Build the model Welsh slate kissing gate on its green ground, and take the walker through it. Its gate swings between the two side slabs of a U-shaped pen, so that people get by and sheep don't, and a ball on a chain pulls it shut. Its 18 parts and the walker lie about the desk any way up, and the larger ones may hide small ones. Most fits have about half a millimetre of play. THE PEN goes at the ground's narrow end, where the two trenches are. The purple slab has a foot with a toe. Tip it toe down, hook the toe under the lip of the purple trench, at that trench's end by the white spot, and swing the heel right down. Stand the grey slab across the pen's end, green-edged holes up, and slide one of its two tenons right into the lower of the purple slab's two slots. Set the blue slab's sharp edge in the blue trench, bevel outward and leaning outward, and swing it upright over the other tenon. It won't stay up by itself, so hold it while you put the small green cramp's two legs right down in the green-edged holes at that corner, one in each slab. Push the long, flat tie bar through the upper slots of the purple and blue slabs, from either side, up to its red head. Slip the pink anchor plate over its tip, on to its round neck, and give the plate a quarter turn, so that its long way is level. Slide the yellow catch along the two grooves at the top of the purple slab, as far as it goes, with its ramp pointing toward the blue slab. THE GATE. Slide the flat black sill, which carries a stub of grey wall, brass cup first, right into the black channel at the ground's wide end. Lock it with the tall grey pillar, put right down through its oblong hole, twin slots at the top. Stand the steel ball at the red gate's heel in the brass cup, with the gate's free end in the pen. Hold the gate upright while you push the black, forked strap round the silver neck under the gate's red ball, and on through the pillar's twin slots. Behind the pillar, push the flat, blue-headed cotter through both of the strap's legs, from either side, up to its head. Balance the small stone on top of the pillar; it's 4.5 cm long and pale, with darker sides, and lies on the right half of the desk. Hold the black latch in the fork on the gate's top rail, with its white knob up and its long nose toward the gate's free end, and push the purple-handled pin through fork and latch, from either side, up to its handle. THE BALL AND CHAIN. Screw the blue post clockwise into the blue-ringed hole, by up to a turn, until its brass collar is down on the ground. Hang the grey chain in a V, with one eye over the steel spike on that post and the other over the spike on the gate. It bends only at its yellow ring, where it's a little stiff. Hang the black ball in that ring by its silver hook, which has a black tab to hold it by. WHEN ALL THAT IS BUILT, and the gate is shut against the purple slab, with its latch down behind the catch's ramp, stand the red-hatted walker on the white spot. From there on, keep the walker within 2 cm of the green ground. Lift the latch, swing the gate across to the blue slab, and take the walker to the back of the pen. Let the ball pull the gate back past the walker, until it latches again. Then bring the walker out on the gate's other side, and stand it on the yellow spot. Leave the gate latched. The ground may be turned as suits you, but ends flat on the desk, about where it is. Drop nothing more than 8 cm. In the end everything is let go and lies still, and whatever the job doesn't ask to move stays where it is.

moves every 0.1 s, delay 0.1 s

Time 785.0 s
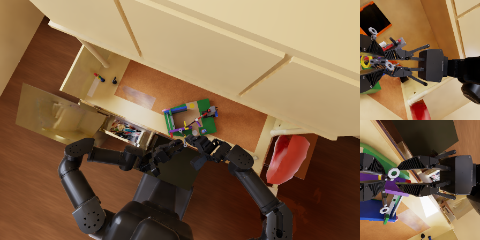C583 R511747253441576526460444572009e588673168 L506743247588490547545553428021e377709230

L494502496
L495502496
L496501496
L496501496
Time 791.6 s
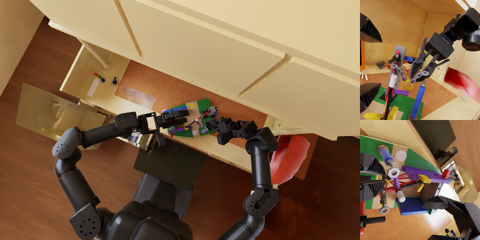C583 R539747272436575517472457586009e576689184 L515734283595522521485593468069e382695237

L504498509504502503500
L504500510505502504500
L504500511505502504500
L503501509504502503500
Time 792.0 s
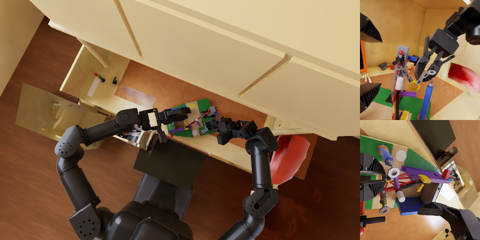C583 R539747272436575517472457586009e576689184 L516734287594526520479594474069e385694239

L503500508504501503500
L503501507503501503500
L503500506503502503500
L501500505
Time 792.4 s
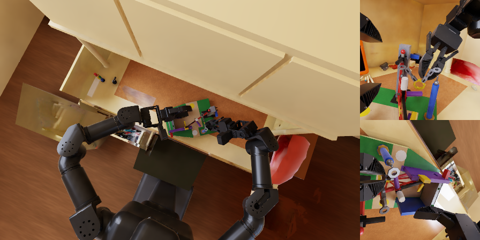C583 R539747272436575517472457586009e576689184 L517734290594529519475594479069e388693240

L502499504502501502500e503504501
L502501504503501503500e504504501
L503501504503501502500
L502502504503502502500
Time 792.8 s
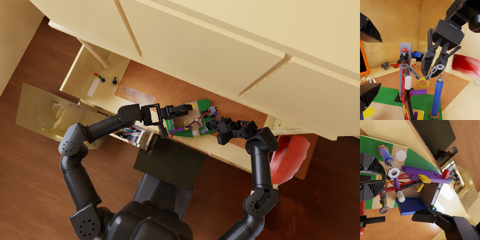C583 R539747272436575517472457586009e576689184 L518735292593532518471594483069e389693241

L502501503503502502500
L501500504502501502500
L501500503502501502500
L501500503502501502500
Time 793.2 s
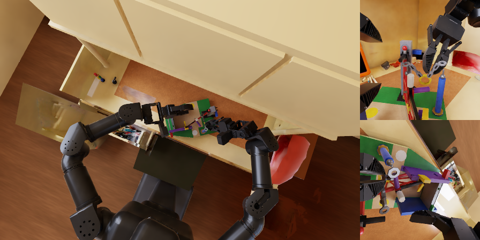C583 R539747272436575517472457586009e576689184 L518736293592534517468594487069e391693242

L502500503502501502500
L502501503
L501501502502500501500
L501502501502501502500
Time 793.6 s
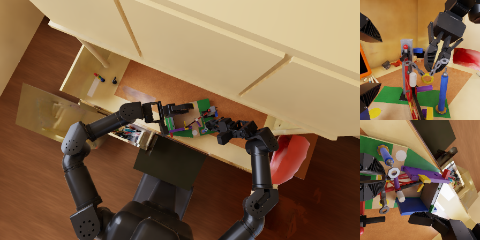C583 R539747272436575517472457586009e576689184 L519736294592536517466593490069e392693242

L501501501
L501501503
L501501503501500501500
L501501502502501502500
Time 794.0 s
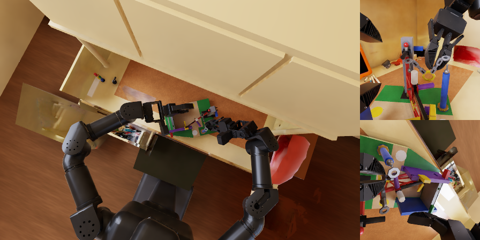C583 R539747272436575517472457586009e576689184 L519737294591537517464593491069e393693243

L501501501
hold
hold
hold
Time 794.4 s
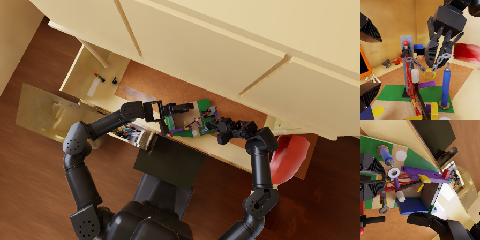C583 R539747272436575517472457586009e576689184 L519737295591538517463592493069e394692243

hold
R501499500500500499492
R501499499499500497492
R503499499499500497491
R504499499499500497491
R504500499
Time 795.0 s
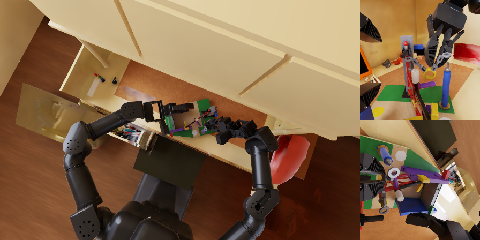C583 R539746272438577516470458586009e576687184 L519737295591538517463592493069e394692243

R502500499
R503502499
R503502500
R503501500
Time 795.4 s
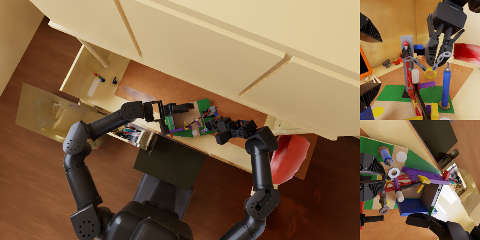C583 R539746272439578515470459586009e576686184 L519737295591538517463592493069e394692243

R502501499
hold
hold
hold
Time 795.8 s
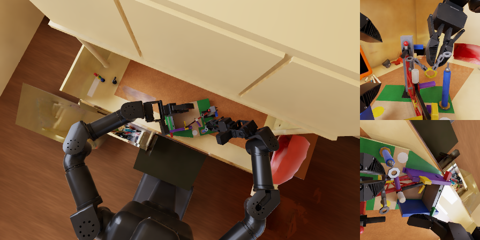C583 R540747272439578515470459586009e576686183 L519737295591538517463592493069e394692243

hold
R500502500
R500503500
R500504500
R501503500
R500503500
R499503500
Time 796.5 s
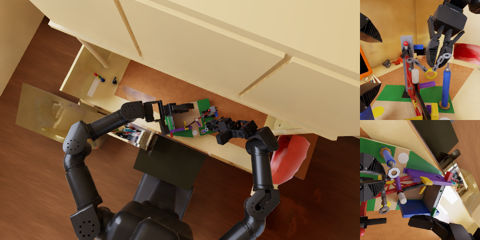C583 R540747272439578516470459586009e576687184 L519737295591538517463592493069e394692243

R499503500
R499503500
R499504500
R499504500
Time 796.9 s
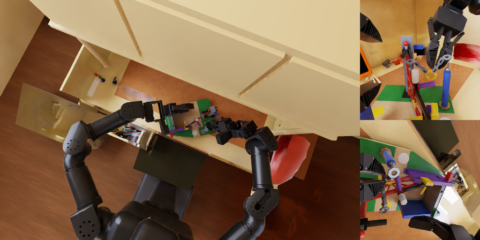C583 R540748272439578516470459586009e576687184 L519737295591538517463592493069e394692243

R500503500
R500503501
R499503500
R499503500
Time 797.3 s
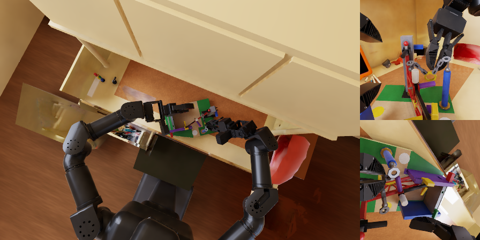C583 R540750272439578516470459586009e575688184 L519737295591538517463592493069e394692243

R499502500
hold
hold
hold
